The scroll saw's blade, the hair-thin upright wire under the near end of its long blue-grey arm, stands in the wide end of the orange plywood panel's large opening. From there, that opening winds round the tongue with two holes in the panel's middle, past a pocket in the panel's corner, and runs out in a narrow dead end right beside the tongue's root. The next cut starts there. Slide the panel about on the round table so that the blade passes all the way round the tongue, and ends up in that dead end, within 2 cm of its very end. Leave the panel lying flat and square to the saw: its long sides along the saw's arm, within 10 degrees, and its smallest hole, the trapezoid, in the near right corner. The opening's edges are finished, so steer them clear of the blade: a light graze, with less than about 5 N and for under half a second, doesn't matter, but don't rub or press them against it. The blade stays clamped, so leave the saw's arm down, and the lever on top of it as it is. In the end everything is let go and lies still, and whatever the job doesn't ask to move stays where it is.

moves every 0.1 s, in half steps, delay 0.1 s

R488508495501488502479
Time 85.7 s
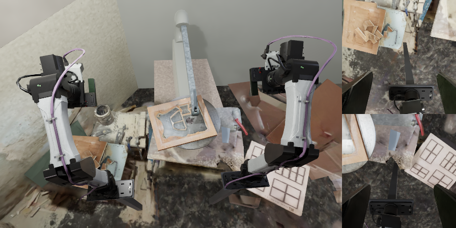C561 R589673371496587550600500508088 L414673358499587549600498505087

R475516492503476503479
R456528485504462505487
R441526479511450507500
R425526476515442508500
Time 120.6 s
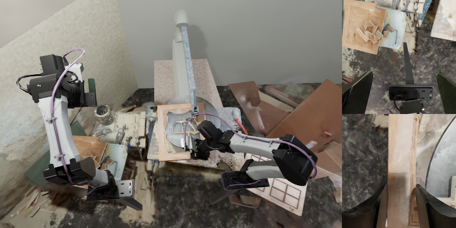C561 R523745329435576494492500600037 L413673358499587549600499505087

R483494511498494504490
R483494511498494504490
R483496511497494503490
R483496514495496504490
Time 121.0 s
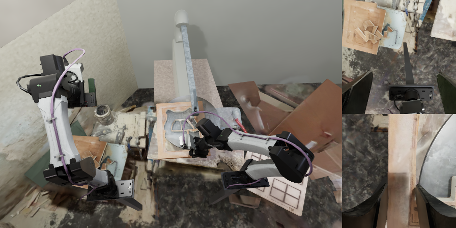C561 R522745331435576495492500600037 L413673358499587549600499505087

R486496514495496504490
R486496514495496504490
R488496507498496504490
R488496502498494504490
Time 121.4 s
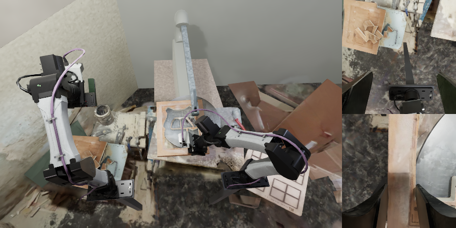C561 R521745334435576495493500600037 L413673358499587549600499505087

R490496498497494503490
R492496496497494503490
R492496496497494503490
R492498496497494503490
R493498495497494503490
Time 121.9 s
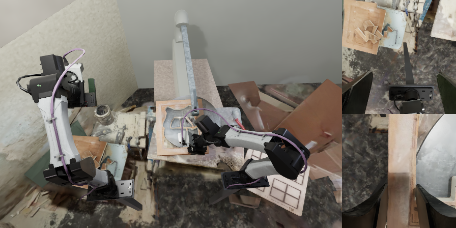C561 R520744335435576495493500600037 L413673358499587549600499505087

R496500495
R499500496
hold
hold
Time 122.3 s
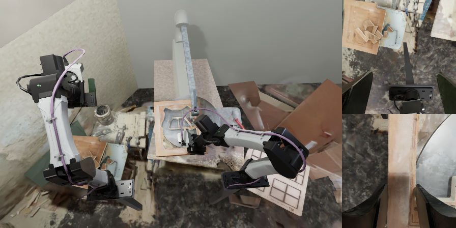C561 R519744334434575493490501600037 L413673358499587549600499505087

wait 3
R501502502
R501502504499498498490
R499502508
R499500511
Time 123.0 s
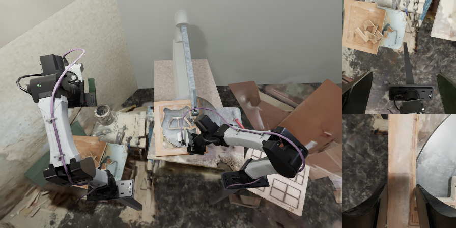C561 R519744335434575493490501599037 L413673358499587549600499505087

R498500510
R500502506
R500502506
R499502508
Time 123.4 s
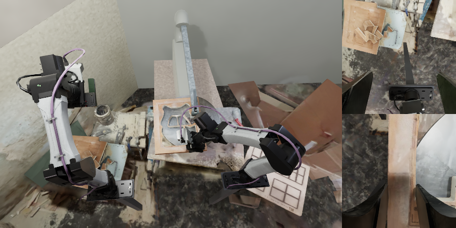C561 R518744338434574493490500599037 L413673358499587549600499505087

R501502507
hold
R502502496
R502502493
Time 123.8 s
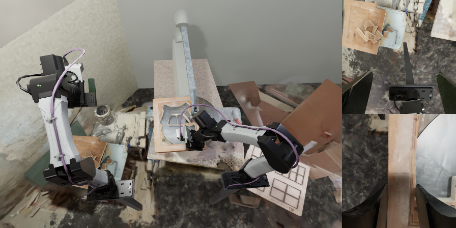C561 R518744339434575493490500599037 L413673358499587549600499505087

R502502493
R503502495
R502502496
hold
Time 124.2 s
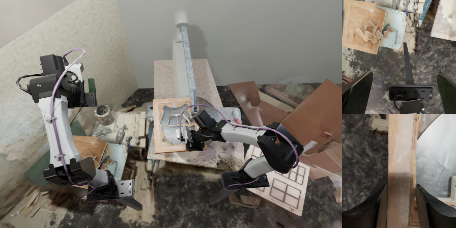C561 R518744339434575492489501599037 L413673358499587549600499505087

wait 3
R502504499499502498490
R503508497
R505510496497502497490
R506512498
R506510498497502497531
R505510496497502497531
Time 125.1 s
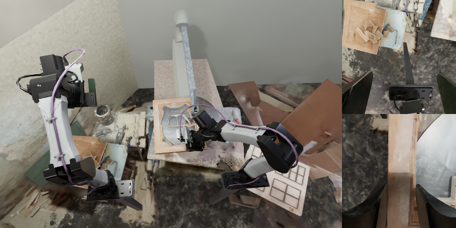C561 R518744339434575492489501599040 L413673358499587549600499505087

R508510494495504497524
R514516486489504493500
R517520483488506492500
R519520482488506492500
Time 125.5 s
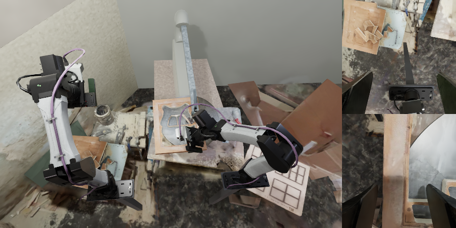C561 R517743341433573493488498599067 L413673358499587549600499505087

R517518483488504492500
R517498483491504492500
R517476483491504492500
R513434481493504495507
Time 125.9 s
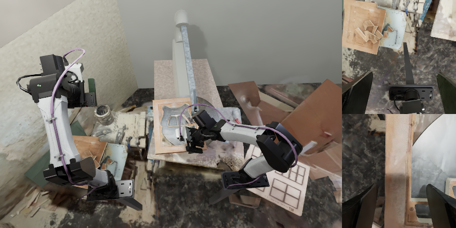C561 R518744339434575492489501599067 L413673358499587549600499505087

R504390483499502498507
R499366474503502503517
R507370458500502500514
R517424455495502494508
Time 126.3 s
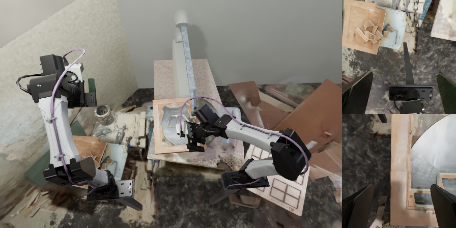C561 R517729338432573493489500599082 L413673358499587549600499505087

R523466468494502490500
R521494485495504488500
R515496493498504491500
R507492499503504495500
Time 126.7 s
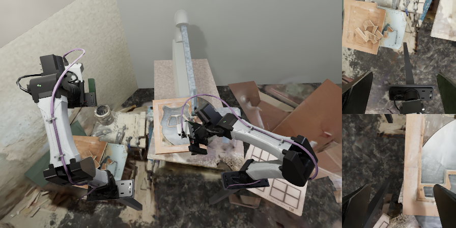C561 R519723333434574490489504599086 L413673358499587549600499505087

R504490502505502496500
R501488502
R500490503
R500492503
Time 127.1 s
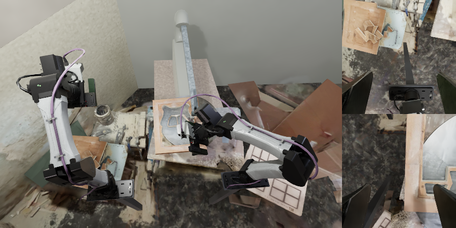C561 R519723333436576490490504599086 L413673358499587549600499505087

R500494500
R498496501
hold
hold
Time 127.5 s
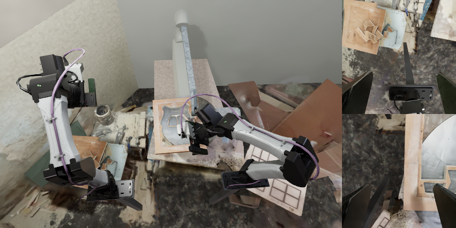C561 R520722333436576491490503599086 L413673358499587549600499505087

hold
hold
hold
hold
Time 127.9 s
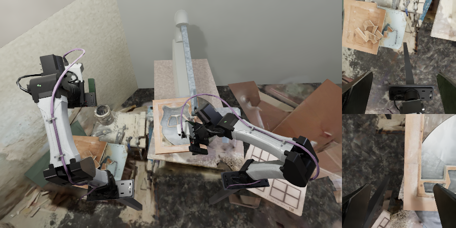C561 R519722333436576491490503599086 L413673358499587549600499505087

hold
hold
hold
hold
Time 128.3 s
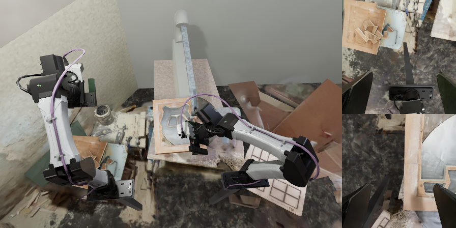C561 R519722333436576491490503599086 L413673358499587549600499505087

hold
hold
hold
hold
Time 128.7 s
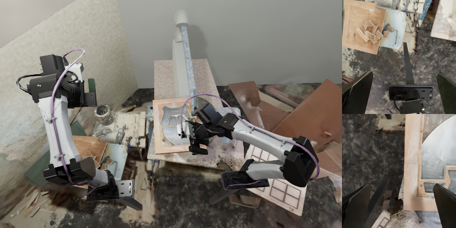C561 R519722333436576491490503599086 L413673358499587549600499505087

done
